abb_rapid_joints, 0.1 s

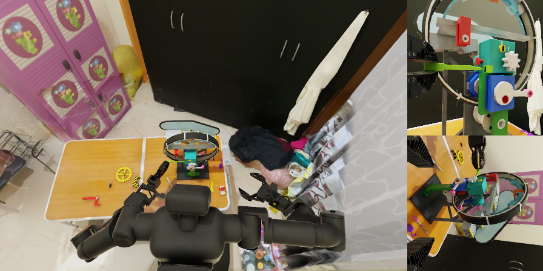R joints -32 -102 96 -115 -52 -50 13, 301 -275 328, 61 75 -26, 77 -63 1, 105. L joints 21 50 -25 -116 -58 11 21, 418 171 267, 89 -45 0, 0 0 -100, 14. Camera -142 -42 1521, 52 -1 -85, 2 -100 2
T_ROB_R: MoveAbsJ [-32.3,-102.1,95.5,-115.2,-52.2,-50.3,12.5], vmax, fine, tool0;
T_ROB_R: g_MoveTo 105.2;
T_ROB_L: MoveAbsJ [20.9,50.0,-24.9,-116.0,-58.0,10.8,21.4], vmax, fine, tool0;
T_ROB_L: g_MoveTo 13.6;

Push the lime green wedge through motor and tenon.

T_ROB_L: MoveAbsJ [20.4,49.3,-25.5,-116.1,-58.7,11.2,20.9], vmax, fine, tool0;
T_ROB_L: g_MoveTo 0.0;
